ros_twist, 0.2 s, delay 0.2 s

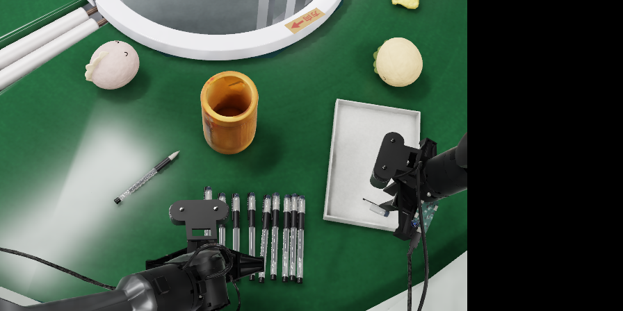R 333 -272 63, 12 29 -95, -93 38 -1, 25. L 235 20 47, 38 0 -92, -3 100 -1, 5. Camera 7 -9 850, 45 -1 -89, 0 -100 2

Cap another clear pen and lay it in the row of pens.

right_twist: {linear: {x: -0.004, y: -0.007, z: -0.071}, angular: {x: -0.02, y: 0.02, z: -0.21}}
right_gripper: {position: 0.026}
left_twist: {linear: {x: 0.002, y: 0.003, z: -0.044}, angular: {x: 0.01, y: 0.00, z: 0.01}}
left_gripper: {position: 0.000}
